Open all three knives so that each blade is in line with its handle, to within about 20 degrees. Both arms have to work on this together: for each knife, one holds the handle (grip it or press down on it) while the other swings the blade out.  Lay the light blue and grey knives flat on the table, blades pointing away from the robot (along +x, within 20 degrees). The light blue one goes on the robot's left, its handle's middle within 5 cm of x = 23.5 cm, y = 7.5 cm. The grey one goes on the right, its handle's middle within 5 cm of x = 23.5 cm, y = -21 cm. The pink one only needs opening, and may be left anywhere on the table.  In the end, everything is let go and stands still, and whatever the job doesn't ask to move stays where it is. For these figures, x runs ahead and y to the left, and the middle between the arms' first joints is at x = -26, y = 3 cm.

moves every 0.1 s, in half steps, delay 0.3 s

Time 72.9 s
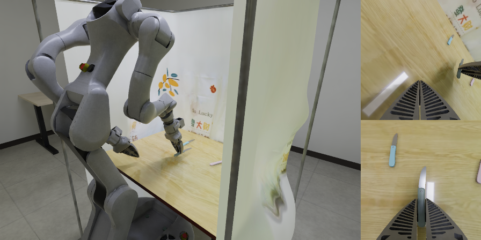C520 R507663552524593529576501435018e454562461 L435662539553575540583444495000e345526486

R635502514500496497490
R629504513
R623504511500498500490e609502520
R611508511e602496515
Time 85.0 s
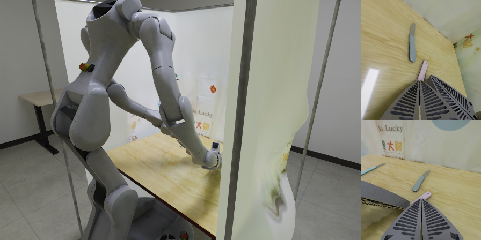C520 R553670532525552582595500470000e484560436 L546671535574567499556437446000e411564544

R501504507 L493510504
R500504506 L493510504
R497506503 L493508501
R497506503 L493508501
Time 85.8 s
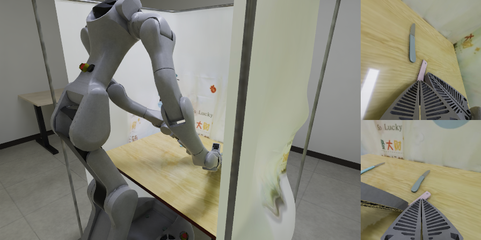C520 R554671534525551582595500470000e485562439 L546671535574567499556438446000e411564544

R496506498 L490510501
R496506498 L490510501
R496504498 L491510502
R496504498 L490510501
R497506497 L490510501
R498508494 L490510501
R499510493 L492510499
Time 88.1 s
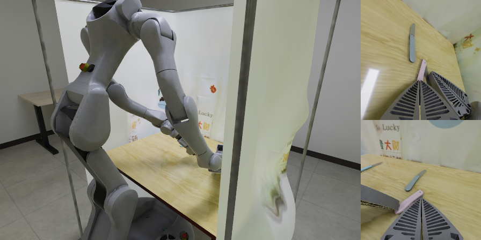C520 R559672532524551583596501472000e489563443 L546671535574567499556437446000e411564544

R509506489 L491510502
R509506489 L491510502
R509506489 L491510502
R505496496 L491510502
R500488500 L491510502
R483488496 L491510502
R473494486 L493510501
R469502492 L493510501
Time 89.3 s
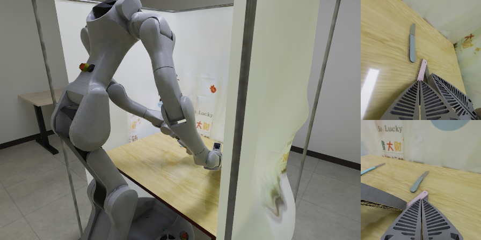C520 R554670533525551582596500471000e485561437 L546671535574567499556438446000e411564544

R501504502 L491508502
R504502499 L491510502
R505500496 L493510501
R507498496 L493510501
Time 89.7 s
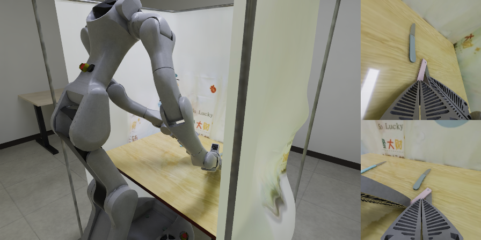C520 R553672532525552582595501470000e485561438 L546671535574567499556438446000e411564544

R513498494 L493508501
R519496494 L493508501
R523496493 L491508502
R527494495 L491510502
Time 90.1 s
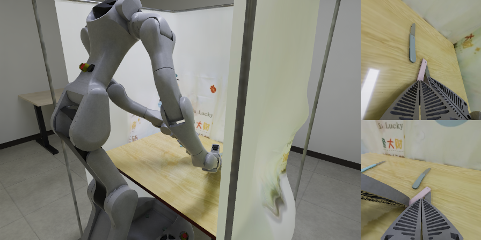C520 R553672531524552582596501471000e485561439 L546671535574567499556438446000e411564544

R530494498 L493510501
R533494501 L493510501
R534494503 L493508501
R536492506 L491508502
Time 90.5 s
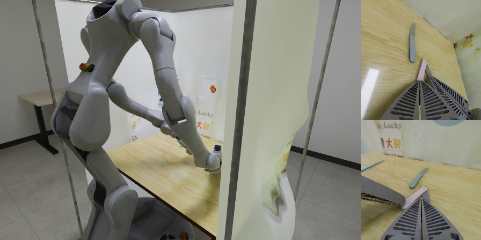C520 R556673530524552582596501471000e487562440 L546671535574567499556438446000e411564544

R536492509 L491508502
R535494510 L490510501
R533494511 L493510501
R531492515 L493510501
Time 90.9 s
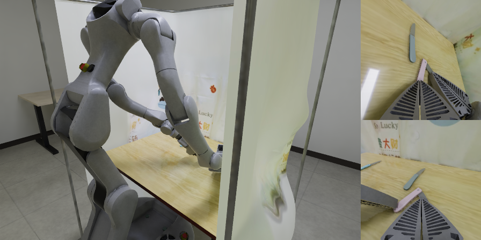C520 R562672531524553582596501471000e490562444 L546671535574567499556438446000e411564544

R531494518 L493508501
R528496521 L491508502
R524494525 L491508502
R515496527 L493510501
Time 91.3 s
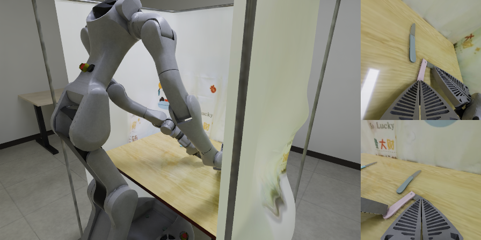C520 R567672533525552582596500471000e493563448 L546671535574567499556438446000e411564544

R512500527 L493510501
R508502528 L493508501
R505502527 L490508501
R501502526 L490508501
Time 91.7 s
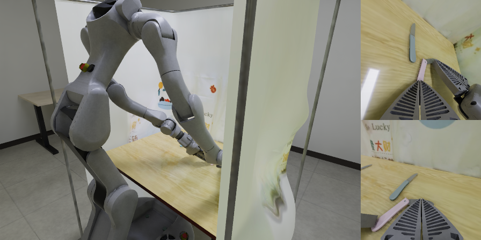C520 R571671538525552582595500470000e496563453 L546671535574567499556438446000e411564544

R501502526 L493510501
R500502521 L493510501
R500500518 L493508501
R498500510 L493508501
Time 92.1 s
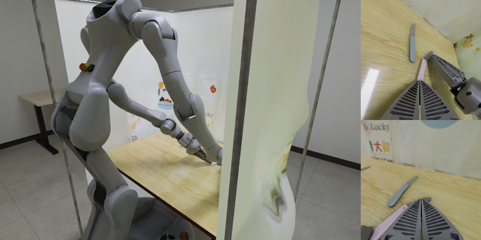C520 R571672543525552582596501471000e497564456 L546671535574567499556438446000e411564544

R500498503 L493510501
R500494497 L493510501
R501492492 L493508501
R502494490 L493508501
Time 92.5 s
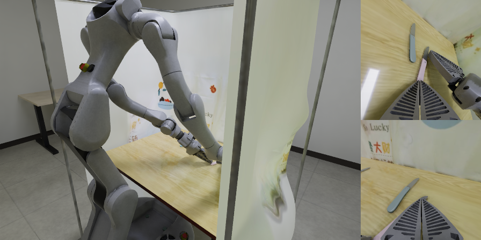C520 R571671546525551582596501471000e497564456 L546671535574567499556438446000e411564544

R505500490 L493508501
R506502492 L491508502
R508500494 L491508502
R507498496 L493510501
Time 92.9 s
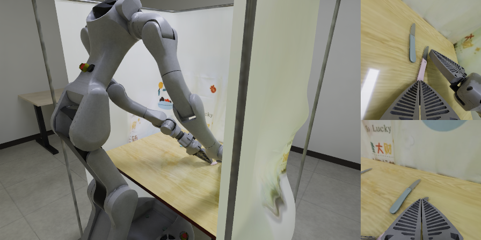C520 R570670546524552582596501472000e496563453 L546671535574567499556438446000e411564544

R506500495 L493510501
R508502494 L493508501
R508500494 L492508499
R507498496 L491508502
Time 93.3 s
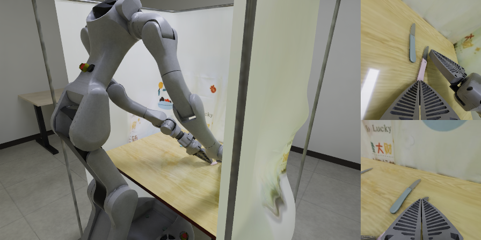C520 R570670546524552582596501472000e496563453 L546671535574567499556438446000e411564544

R507498496 L491510502
R508500494 L493510501
R508500494 L493510501
R508500494 L493508501
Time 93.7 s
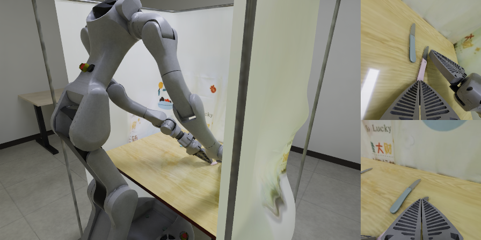C520 R570670546524552582596501472000e496563453 L546671535574567499556438446000e411564544

R508500494 L491508502
R505502496 L491508502
L493510501
L493510501
R503496503 L493508501
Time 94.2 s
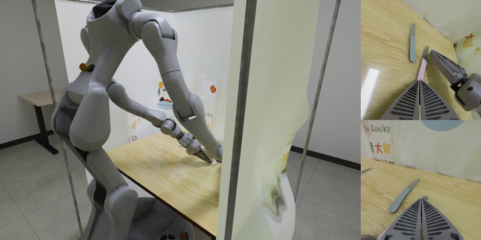C520 R571670544525552582596501471000e496563453 L546671535574567499556438446000e411564544

R503496503 L490508501
R503498503 L490508501
L493510501
R501496502 L493510501
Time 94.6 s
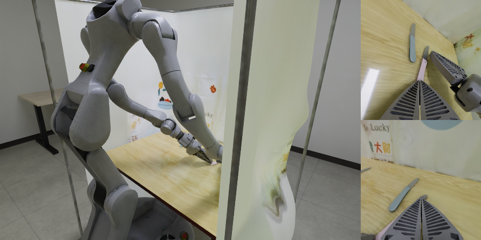C520 R571670545525552582596501471000e496563453 L546671535574567499556438446000e411564544

R501496504 L493508501
L493508501
L493510501
L493510501
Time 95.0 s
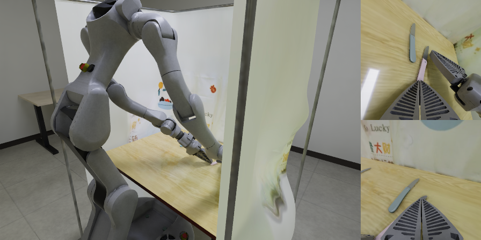C520 R571670545525552582596501471000e496563453 L546671535574567499556438446000e411564544

R501496502 L493508501
R501490502 L496498501
R500486500 L498490501
R498486491 L498480501
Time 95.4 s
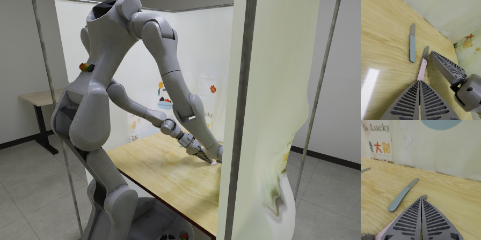C520 R571670545525552582596501471000e496563452 L546671535574567499556438446000e411564544

R498484488 L496472501
R497482484 L490474501
R496480483 L487476500
R496492485 L490488503
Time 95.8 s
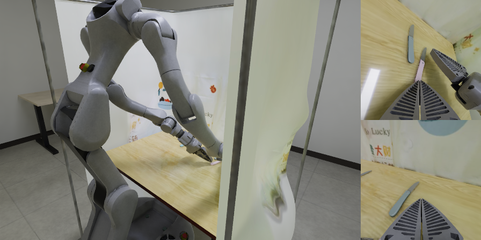C520 R572666545525551582596501471000e495562448 L545667535573568499557438445000e408564543

R495502488 L495498504
R498504494 L498502504
R499502496
R499502496
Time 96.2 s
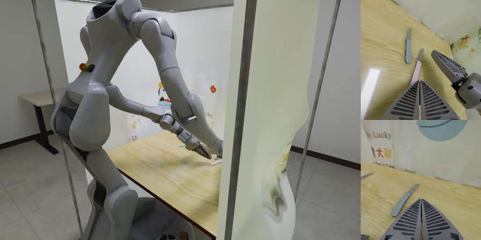C520 R571663543525551582596500471000e495561443 L544664535573568499556438445000e405565542

R499504496
R499504496
R499502496
R500502497
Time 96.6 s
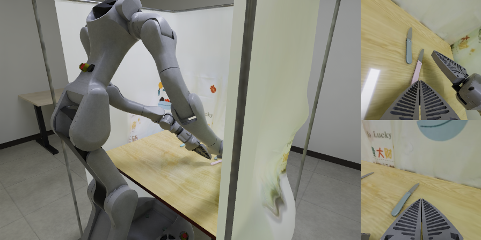C520 R571663543525551582596501471000e495561442 L544664535573568499557438445000e404565542

R500504497
R500504497
hold
R495492491498500501540 L490490501500500500540
R493484482498500501540 L479480502500500500540
R485474463498500501540 L460466505500500500540
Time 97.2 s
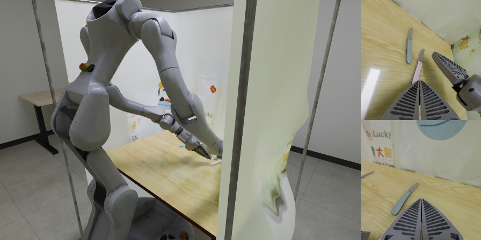C520 R571663543525552582596501471006e494560440 L544664535573568499557438445006e402565541

R478466453498500501525 L447456506501502502525
R473464447497498503515 L440452504501502502515
R470464446497498503505 L440450504500500500506
R475474455 L452462502
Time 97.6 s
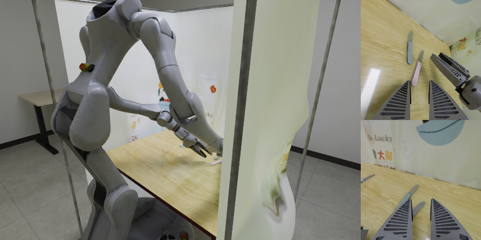C520 R569655538525551582595501470057e493557432 L536656537573568499557439445055e393566540

R477486464 L463474500
R488496479 L480488498
R492502491 L492498499
R497502497
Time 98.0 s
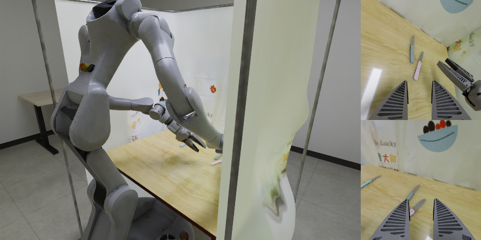C520 R566650531524552582596501471059e491552423 L529649537573568499557438445058e384566538

R499502496
R499502496
R499502496
R499502496
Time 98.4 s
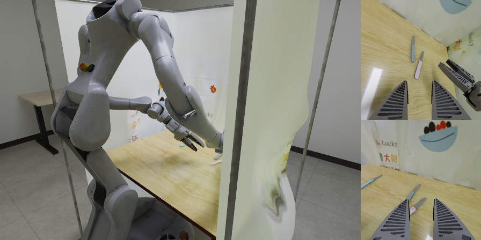C520 R565650530524552582596502471059e491551421 L527649537573569499557439445058e382566537

R499502496
hold
hold
hold
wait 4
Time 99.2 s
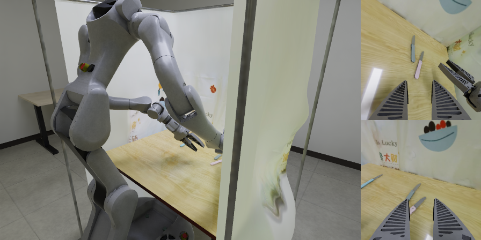C520 R565650530524553582596502471059e491551421 L527649537573569499557439445058e382566537

hold
hold
hold
hold
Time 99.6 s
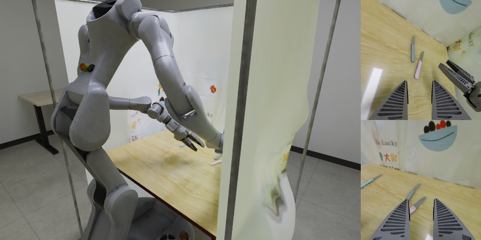C520 R565650530524553582596502471059e491551421 L527649537573569499557439445058e382566537

hold
hold
hold
hold
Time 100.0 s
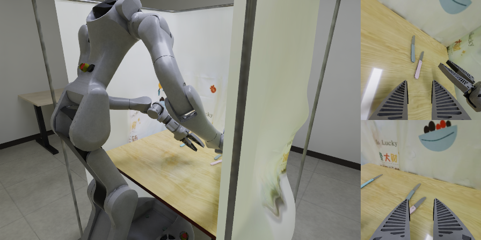C520 R565650530524553582596502471059e491551421 L527649537573569499557439445058e382566537

done
